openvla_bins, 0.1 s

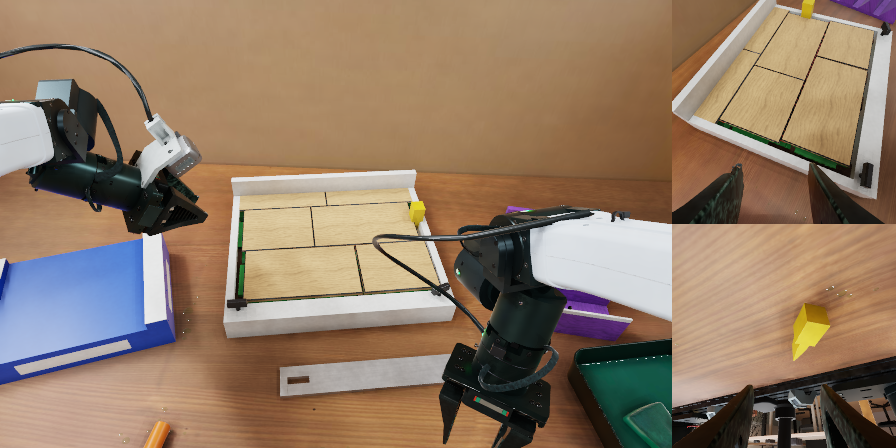R 147 237 494, -23 92 33, 87 34 -36, 46. L -200 -23 636, 65 23 72, 47 62 -63, 41. Camera 590, 3 -72 -69

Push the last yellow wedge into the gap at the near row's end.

130 131 128 125 131 134 127 128 128 128 128 128 128 110
